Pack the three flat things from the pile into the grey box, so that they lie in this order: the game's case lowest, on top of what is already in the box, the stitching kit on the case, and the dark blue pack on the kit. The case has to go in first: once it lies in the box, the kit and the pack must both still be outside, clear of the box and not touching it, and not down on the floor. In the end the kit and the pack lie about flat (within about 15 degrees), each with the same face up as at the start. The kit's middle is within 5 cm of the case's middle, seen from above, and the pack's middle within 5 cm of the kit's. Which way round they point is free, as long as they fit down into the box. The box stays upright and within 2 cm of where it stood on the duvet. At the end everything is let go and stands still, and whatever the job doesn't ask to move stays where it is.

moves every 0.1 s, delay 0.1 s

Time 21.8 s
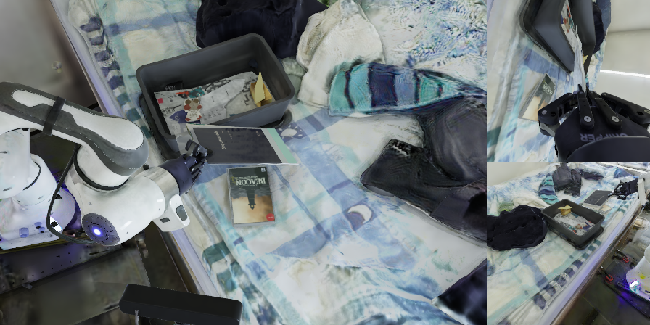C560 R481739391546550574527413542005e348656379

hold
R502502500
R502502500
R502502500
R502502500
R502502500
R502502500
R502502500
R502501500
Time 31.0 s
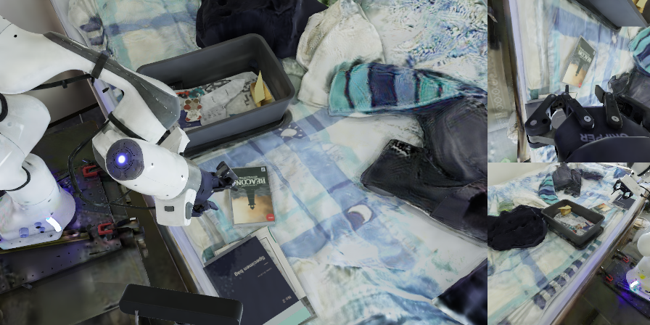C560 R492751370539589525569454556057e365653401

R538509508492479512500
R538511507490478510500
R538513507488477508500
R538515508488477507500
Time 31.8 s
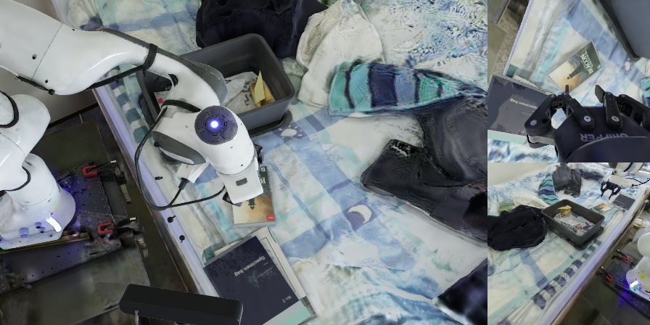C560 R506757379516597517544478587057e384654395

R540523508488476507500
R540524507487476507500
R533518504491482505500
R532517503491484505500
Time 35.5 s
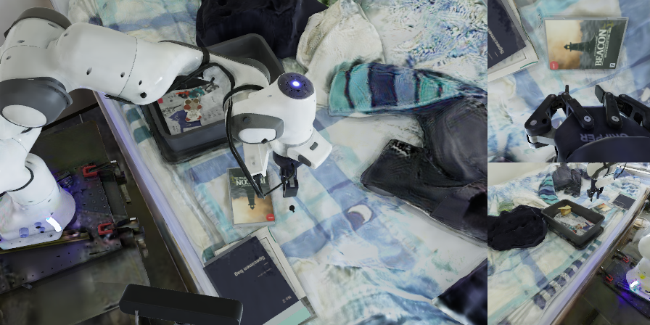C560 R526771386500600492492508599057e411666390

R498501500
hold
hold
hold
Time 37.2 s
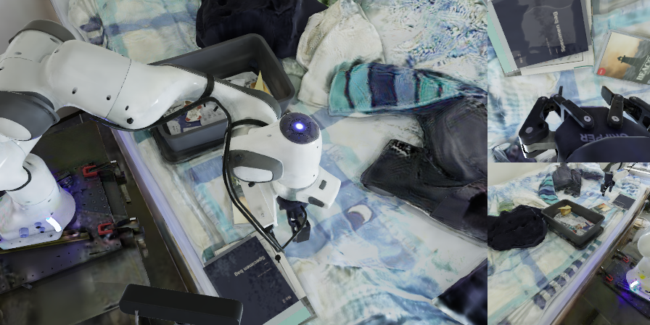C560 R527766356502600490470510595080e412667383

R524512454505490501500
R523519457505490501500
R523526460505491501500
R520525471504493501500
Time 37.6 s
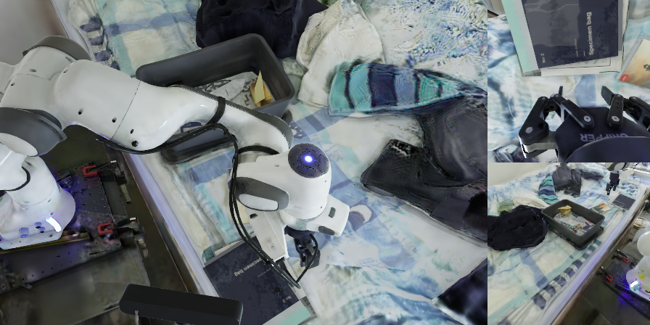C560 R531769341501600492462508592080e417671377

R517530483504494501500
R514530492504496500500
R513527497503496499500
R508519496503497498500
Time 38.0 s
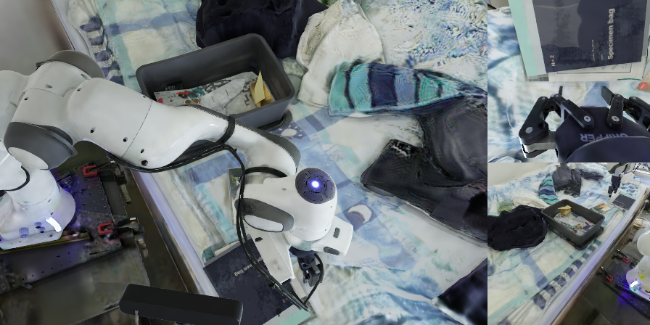C560 R531777337499600493460506592080e420675374

R504512494502497498500
R500508493502497498500
R500506494502497498500
R499505495502497497500
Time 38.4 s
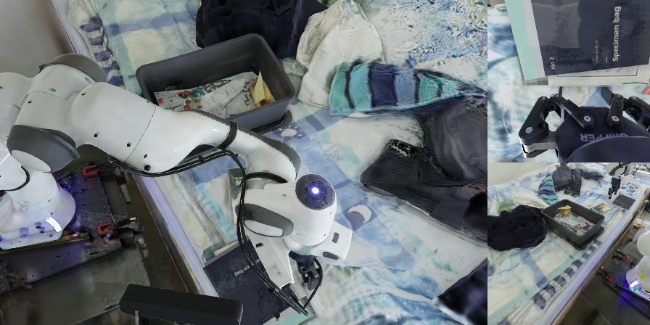C560 R531778336499600493460506591080e421676374

R497504496503497497500
R495503496503497497500
R493502496502498498500
R493501496502498498500
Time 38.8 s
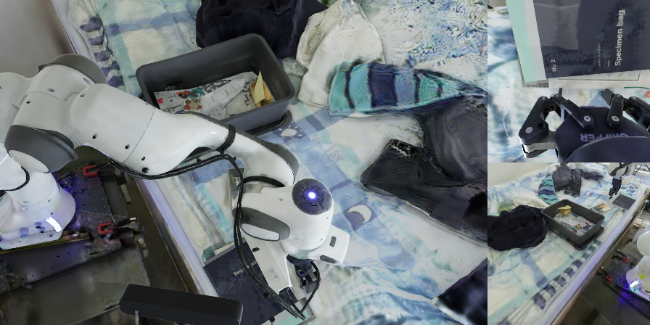C560 R530779335499600494460505591080e420676373

R495501498502497498500
R498501499502497497500
R500501500502497497500
R501502500502497497500
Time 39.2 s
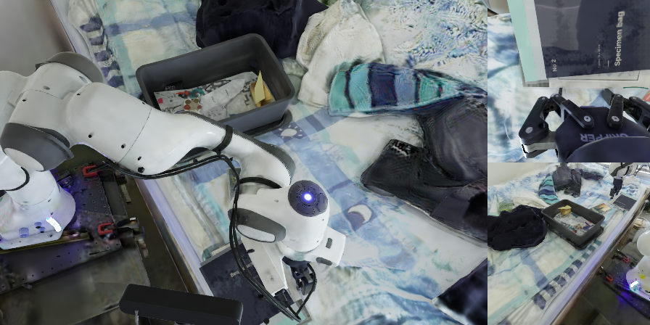C560 R528779334499600494460505591080e419674374

R501502500502498498500
R502502499502498498500
R502501499502498498500
hold
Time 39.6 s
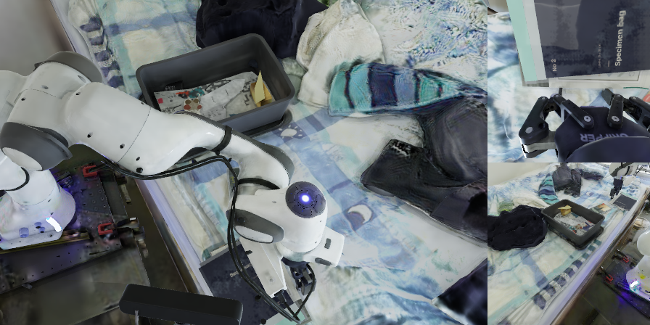C560 R528779334500600495459505591080e419674373

hold
hold
R501500502
R501500502
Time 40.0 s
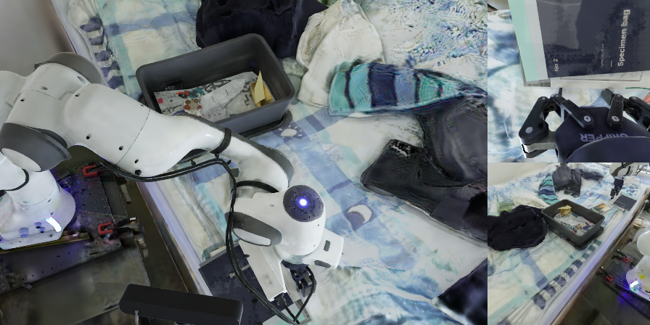C560 R528779334501600495458505591080e419674373

hold
hold
R503484504
R507468509
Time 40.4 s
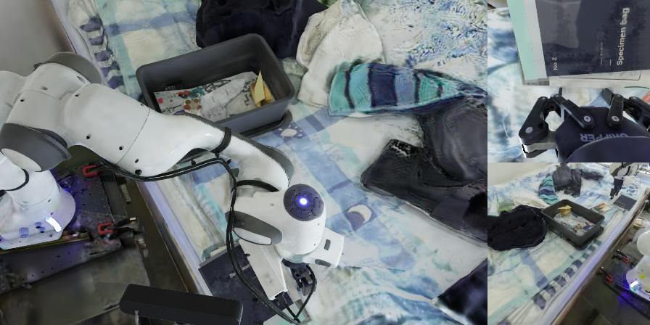C560 R528779334501600496458505590080e418674373

R506464523499504500495
R503466535499507501495
R500476539499509502500
R495486545499511503493
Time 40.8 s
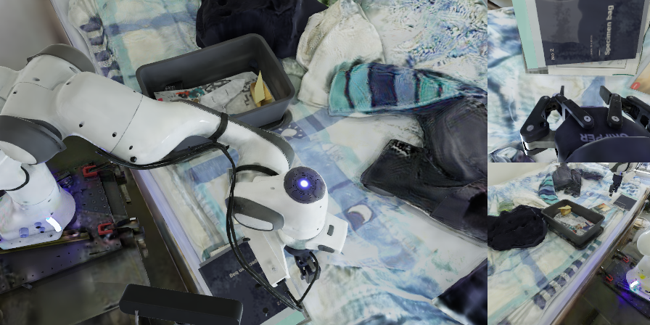C560 R531770340504600495459506591074e416671376

R491494547498512503493
R489498545498513503495
R487499545497513502493
R487499545497513502493
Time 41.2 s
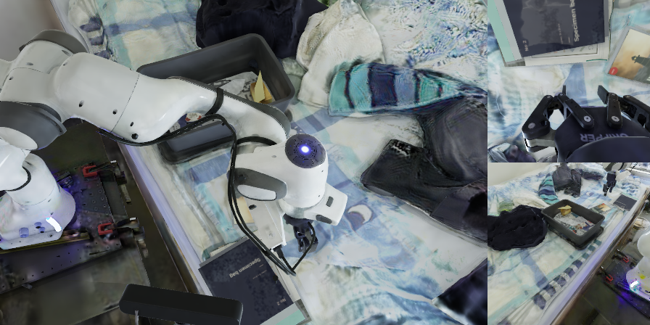C560 R530768354503600495467506594066e414669381

R488499541496513501500
R489502541496512501500
R490505539496511501500
R491507537496510500500
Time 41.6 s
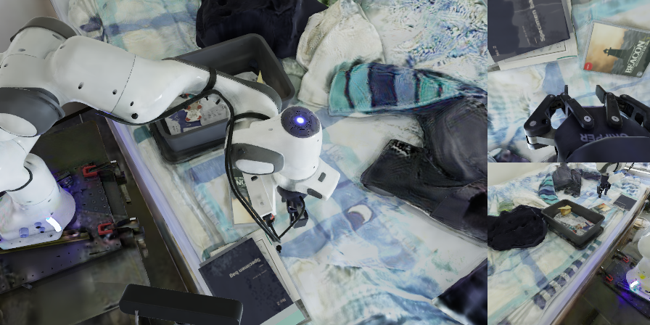C560 R527769368501600495477505597060e412666386

R493505525496508500500
R494505520496507500500
R495504516496506500500
R497504514497506499500
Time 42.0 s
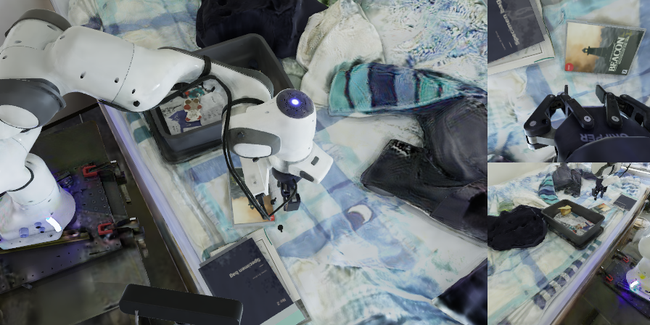C560 R525771378500600494483506598060e411665389

R498504514497505499500
R498503511497504499500
R498502509497504500500
R499501508497504500500
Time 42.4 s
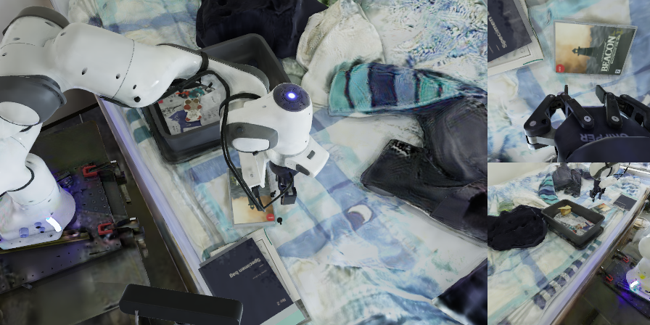C560 R524772383500600494486506599060e410665391

R499501508496504500500
R499501508496504500500
R499501507496504500500
R500500504497503499500
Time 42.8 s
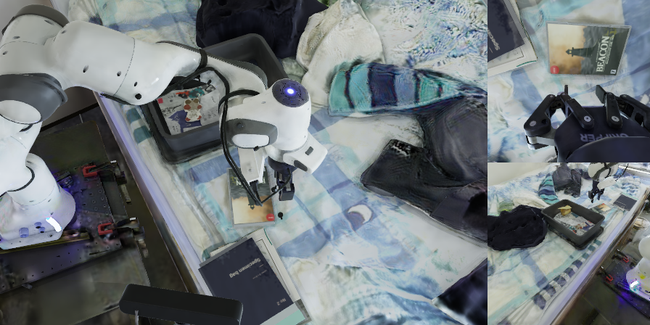C560 R523773386500600494487506599060e410665391

R501499500497503499500
R501498498497502499500
R501498498497502500500
R501498498497502500500
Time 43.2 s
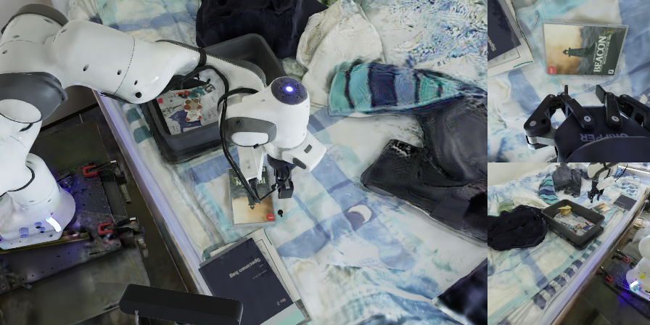C560 R523773387500600494488506599060e410664392

R501499498497502500500
hold
hold
hold
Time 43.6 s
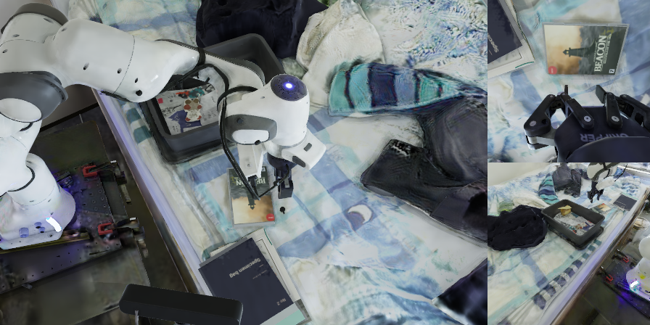C560 R523773387500600491490509599060e410664392

hold
hold
hold
hold
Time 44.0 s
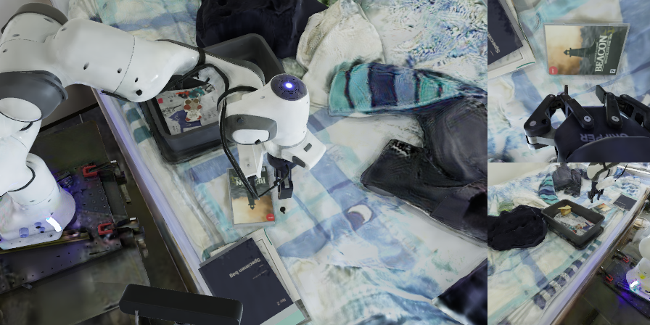C560 R523773386500600491490509599060e410665392

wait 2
R501514501
R501529500
R501530500
R499533500
R497532500
R487524500501497499500
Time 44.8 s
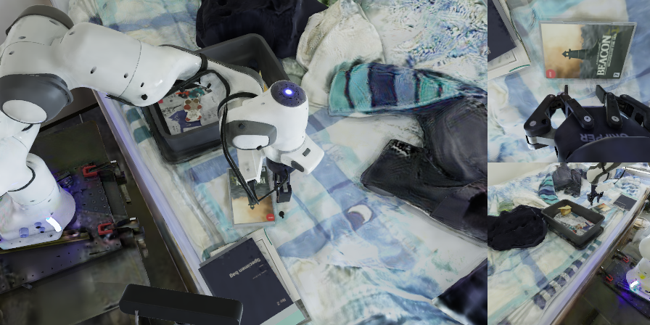C560 R522779386499600491490509599060e412666392

R478517500501494499500
R467511501501488499500
R458505502500482498500
R448504503501478499500
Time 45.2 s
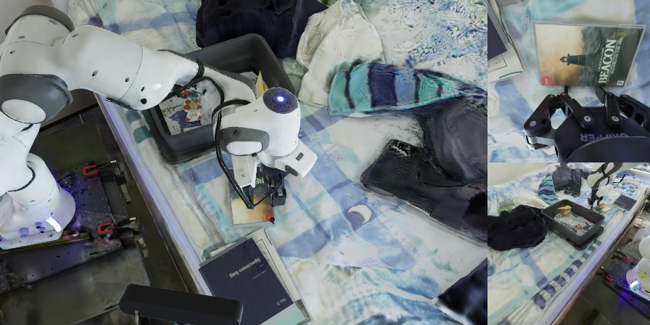C560 R519784386500600491484509598060e410665392

R443504503501477500500
R455503502502483500500
R458502502502486499500
R463500502502487499500
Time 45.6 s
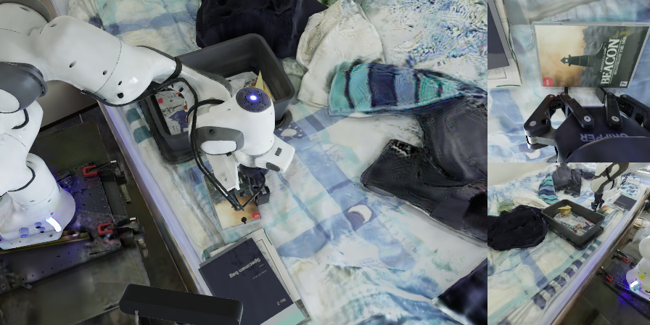C560 R505784387501599490465510593060e400660394

R465500502502487499500
R471501501502490500500
R473502499502494500500
R476503498502496499500
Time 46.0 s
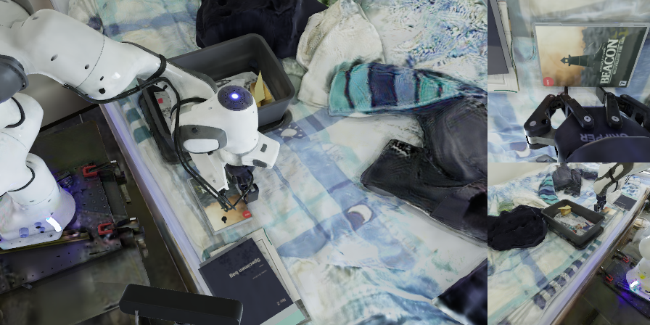C560 R499783387502599490456510589060e394657395

R479503498503498499500
R480504498503498499500
R481504498
R483503498
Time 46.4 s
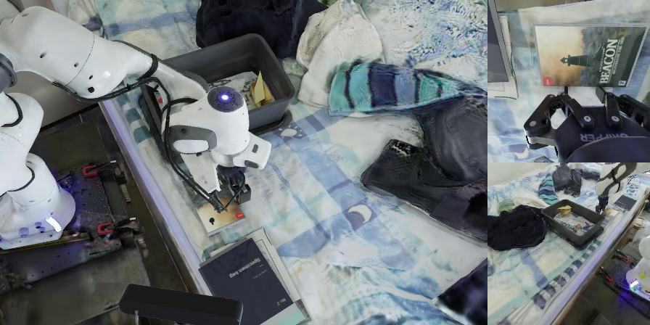C560 R494783387503600491456510589060e390656396

R483503498
R485503498
R488503499
R491503499
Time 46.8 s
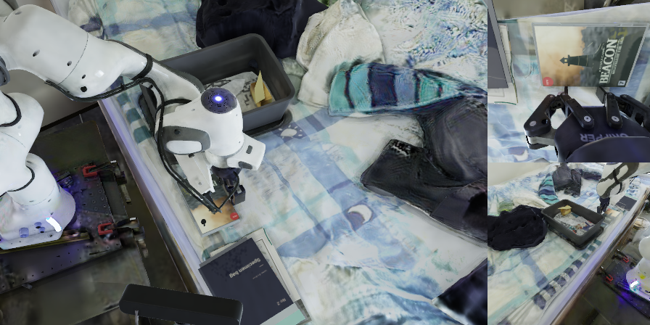C560 R492783386503600491456509589060e388655396

R493503499
R495503500
R495503500
R496503500
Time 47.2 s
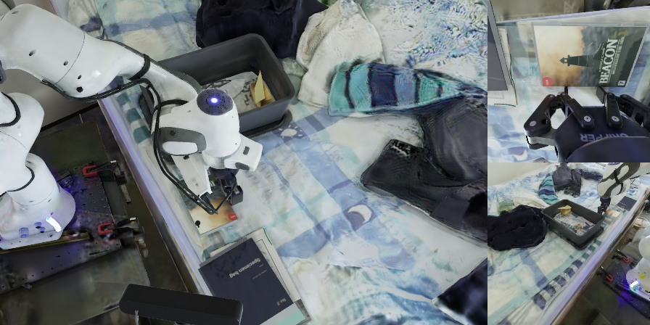C560 R491783386504600492455509589060e387655397

R497503500
R498503500
R498503500
R499503500
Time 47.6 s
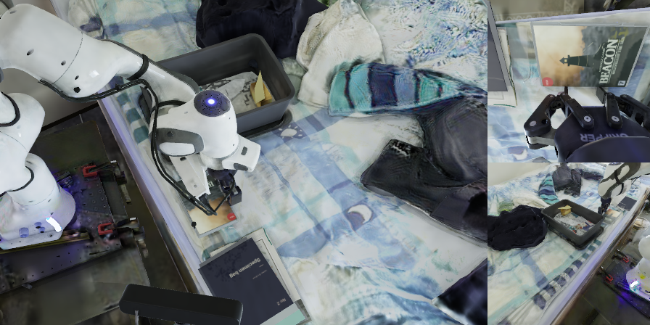C560 R490783386504600493455508589060e385655397

R500484500
R501464500
R498456498503505501500
R496451497505511501500
R495456495509516501500
R494464493511520501500
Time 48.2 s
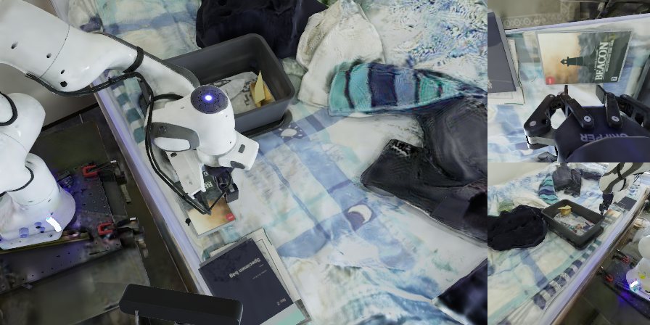C560 R488774385503600497461504592060e380654398

R493470492513522502500
R492474491514524502500
R492475491514525502500
R491475492514525502500
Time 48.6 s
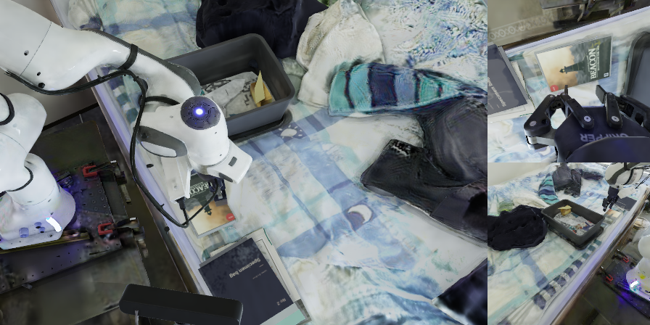C560 R484769382503599510482491598060e375653398

R490476493514525502500
R489477494514525503500
R487479495514526503500
R487480495514526503500
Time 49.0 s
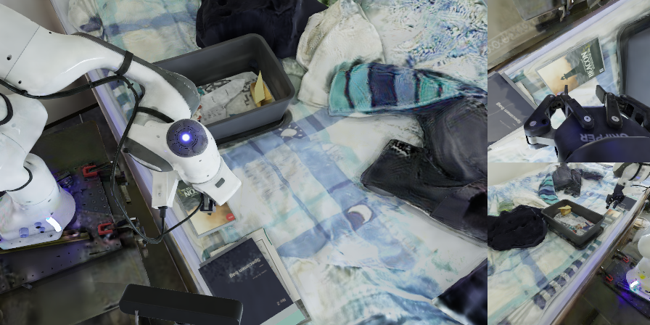C560 R481765379506597523505477597060e372653398

R487482495514526502500
R487483496514526502500
R486485496514525499500
R486486496513525495500e466501502
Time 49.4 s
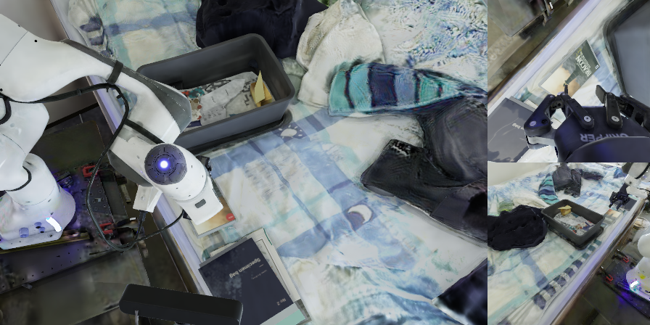C560 R478764377511594533525466591060e368653398

R486488497511525492500e460503503
R487489496510525490500
R488492499509525489500
R489493501510525488500
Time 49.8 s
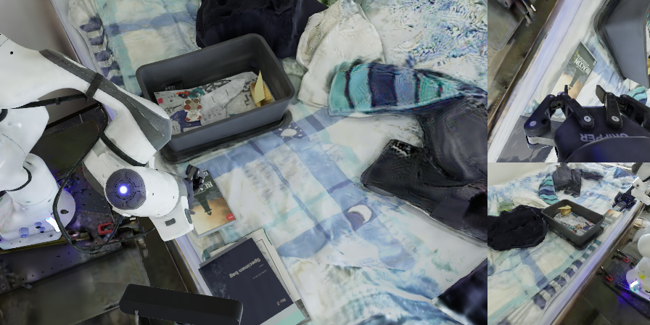C560 R472764373529587539543452576060e359653400

R490495501510525488500
R491496500510524488500
R491497500509523488500
R492497500509523487500
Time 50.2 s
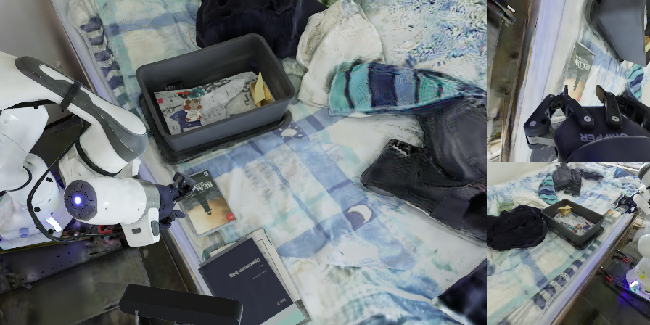C560 R468766372547580537555440558060e349655401

R494497500509522486500
R496497501510522486500
R499506502508515489500
R502512503505509493500
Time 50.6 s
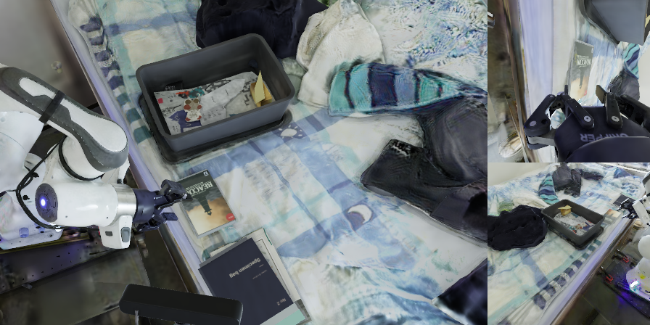C560 R465769371562572531559431542060e343657401

R506514503503504495500
R510514502502502497500
R513513500
R515512499
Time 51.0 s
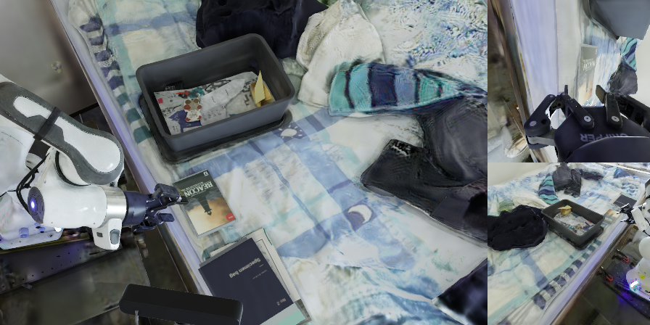C560 R463775372568567529557426535060e344656397

R516509498
R518506497
R519503496
R520502496
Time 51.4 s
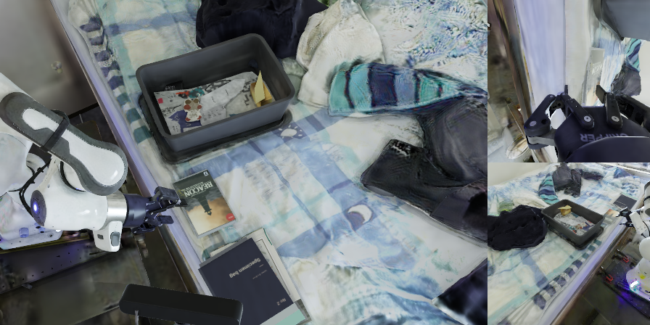C560 R462780373568568529558427535060e348655395

R521502496
R521500496
R521497497
R521494497
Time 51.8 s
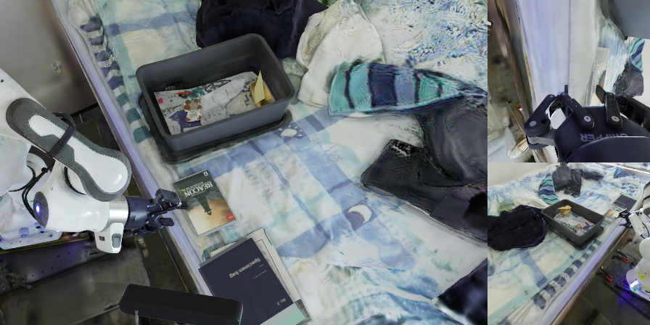C560 R462782373567568528559427536060e352654394

R520492498
R520491498
R520491498
R518492498
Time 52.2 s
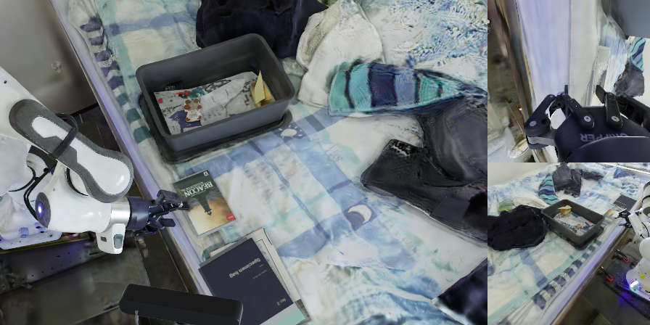C560 R464782372568568529558427536060e354654394

R512496499
R506499500
hold
hold
